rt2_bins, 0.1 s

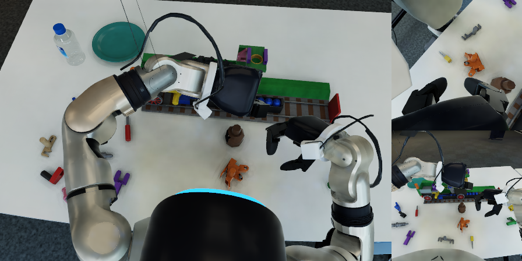R 232 -135 133, -35 37 -86, 74 68 0, 29, tips -16 60 133, -16 97 130, -51 38 63. L 326 -47 207, 54 -28 -79, -46 -89 1, 35, tips 5 58 127, 6 100 134, 43 37 57. Camera -4 10 699, 44 6 -90, 14 -99 0

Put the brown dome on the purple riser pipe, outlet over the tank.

0 128 128 128 128 128 128 158 128 128 128 128 128 128 128 128 128 128 128 118 128 128 128 148 128 128 128 128 128 128 128 128 128
